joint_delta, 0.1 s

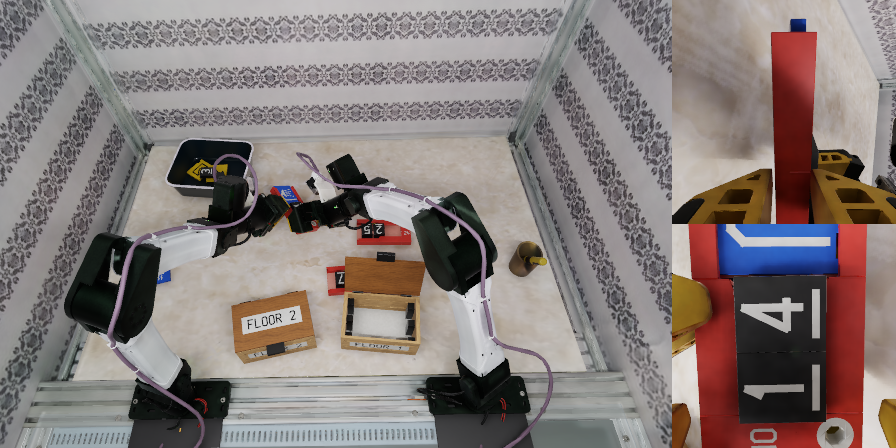R joints 33 122 87 -19 -34 16, 387 49 76, 12 73 -68, 51 -63 -58, 90. L joints -19 98 51 11 20 -59, 411 106 102, 61 -56 -56, 19 -58 79, 16. Camera -167 -41 893, 56 2 -83, -1 -100 -3

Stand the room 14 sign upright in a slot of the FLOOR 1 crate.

R500500500500500500497 L500500500500500500490
